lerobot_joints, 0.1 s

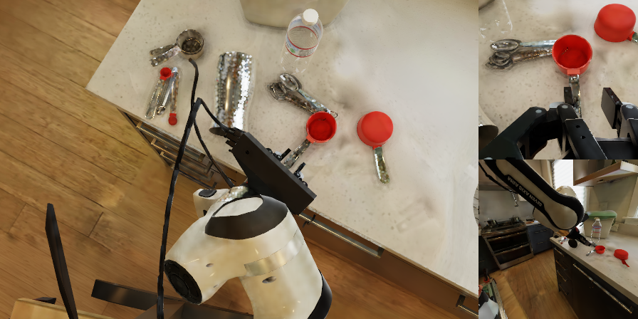R joints -39 3 11 -127 -149 181 -28, 554 -242 102, 68 -35 -64, -50 -86 -5, 29. Camera 384 -175 884, 19 4 -98, 23 -97 1
{"j1.pos": -38.8, "j2.pos": 2.5, "j3.pos": 10.8, "j4.pos": -126.8, "j5.pos": -148.9, "j6.pos": 180.9, "j7.pos": -27.7, "grip.pos": 35}

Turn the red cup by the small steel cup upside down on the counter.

{"j1.pos": -38.2, "j2.pos": 2.4, "j3.pos": 10.9, "j4.pos": -128.0, "j5.pos": -149.3, "j6.pos": 179.1, "j7.pos": -30.2, "grip.pos": 35}
